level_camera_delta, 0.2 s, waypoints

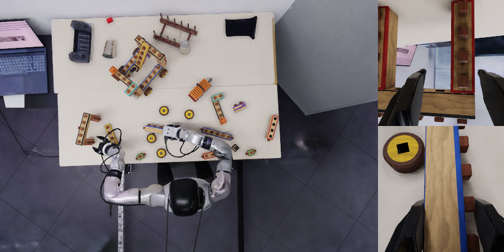R -117 1471 41, -69 71 14, 18 -2 98, 43. L -466 1399 -18, -77 56 31, -36 2 -93, 51. Camera 1505, 0 100 5, 100 0 0

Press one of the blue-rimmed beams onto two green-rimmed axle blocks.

R520470490510482499457 L570500520497533478501
